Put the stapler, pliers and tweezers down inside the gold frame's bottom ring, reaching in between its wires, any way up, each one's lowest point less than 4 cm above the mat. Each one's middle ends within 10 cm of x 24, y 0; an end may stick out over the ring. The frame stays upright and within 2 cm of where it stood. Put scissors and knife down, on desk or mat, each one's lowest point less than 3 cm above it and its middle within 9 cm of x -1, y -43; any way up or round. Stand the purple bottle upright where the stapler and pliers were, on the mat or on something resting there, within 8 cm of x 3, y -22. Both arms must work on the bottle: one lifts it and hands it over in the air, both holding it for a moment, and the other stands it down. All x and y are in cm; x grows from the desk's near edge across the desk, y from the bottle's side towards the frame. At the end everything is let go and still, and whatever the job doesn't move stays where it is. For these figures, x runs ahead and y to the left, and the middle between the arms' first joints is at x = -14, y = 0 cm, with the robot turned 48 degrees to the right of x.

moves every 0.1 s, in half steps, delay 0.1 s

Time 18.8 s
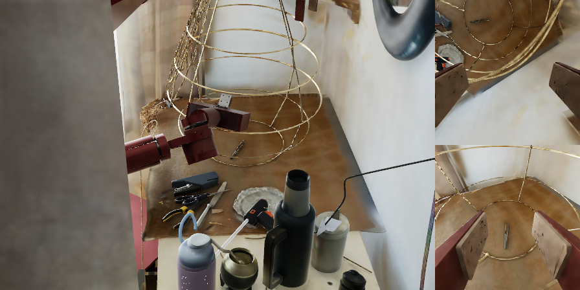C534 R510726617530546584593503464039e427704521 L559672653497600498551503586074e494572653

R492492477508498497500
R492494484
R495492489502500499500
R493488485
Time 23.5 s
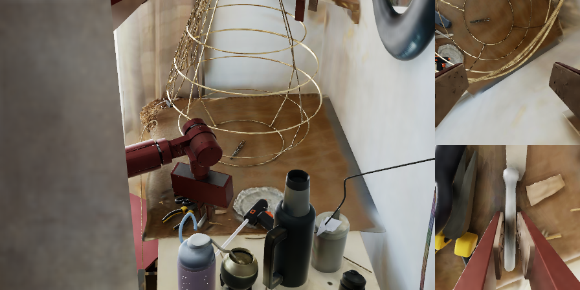C534 R494769565506599516592501460010e428702516 L559672653497600498551503586074e494572653

R500500500500500500490
R500500500500500500490
R495500489
R490500478
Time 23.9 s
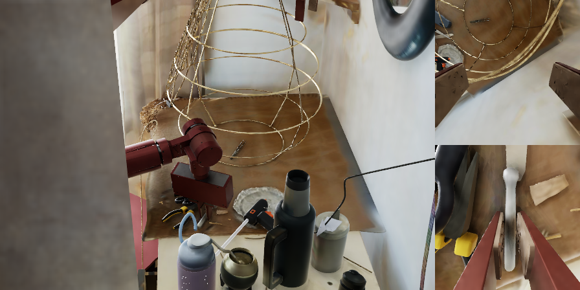C534 R494769565506599516592501460010e428702516 L559672653497600498551503586074e494572653

R488500474
R489500472
R488500474
R490500473
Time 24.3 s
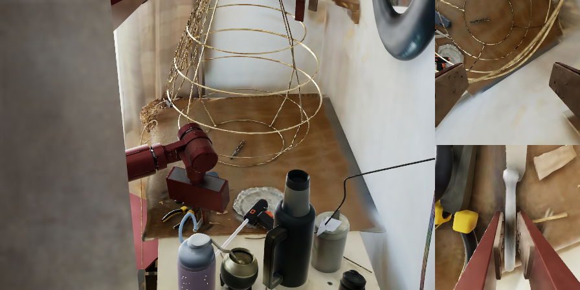C534 R491769560506598517592501460010e425702512 L559672653497600498551503586074e494572653

R493500481
R493500481
R490498478
R489500476
